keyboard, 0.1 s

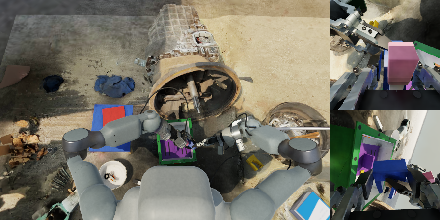R 146 1339 340, -89 42 -18, -34 -88 -33, 52. L 142 1337 340, 75 61 -26, -60 48 -64, 33. Camera 1583, -1 93 38, 100 1 0

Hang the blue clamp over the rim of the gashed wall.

R> x41 L> x33
